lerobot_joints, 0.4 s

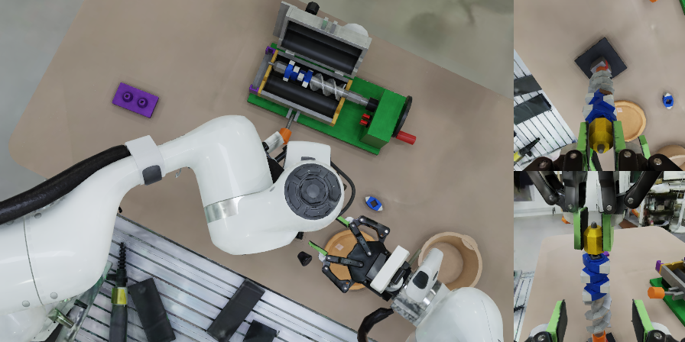R joints 45 -30 -22 -162 101 131 -136, 346 -88 206, 18 97 -17, 98 -19 0, 60. L joints -26 -1 -25 -104 -1 103 -115, 355 -24 252, -1 0 -100, 90 -43 0, 23. Camera 275 16 1325, 10 5 -99, 44 -90 0
{"right_j1.pos": 45.1, "right_j2.pos": -30.3, "right_j3.pos": -22.3, "right_j4.pos": -161.5, "right_j5.pos": 101.2, "right_j6.pos": 131.0, "right_j7.pos": -136.3, "right_grip.pos": 69, "left_j1.pos": -25.5, "left_j2.pos": -1.0, "left_j3.pos": -24.5, "left_j4.pos": -103.9, "left_j5.pos": -1.1, "left_j6.pos": 103.5, "left_j7.pos": -114.8, "left_grip.pos": 26}

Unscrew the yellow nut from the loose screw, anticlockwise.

{"right_j1.pos": 45.1, "right_j2.pos": -30.3, "right_j3.pos": -22.3, "right_j4.pos": -161.5, "right_j5.pos": 101.2, "right_j6.pos": 131.0, "right_j7.pos": -136.3, "right_grip.pos": 69, "left_j1.pos": -25.5, "left_j2.pos": -1.1, "left_j3.pos": -24.6, "left_j4.pos": -104.1, "left_j5.pos": -0.9, "left_j6.pos": 103.8, "left_j7.pos": -149.9, "left_grip.pos": 0}
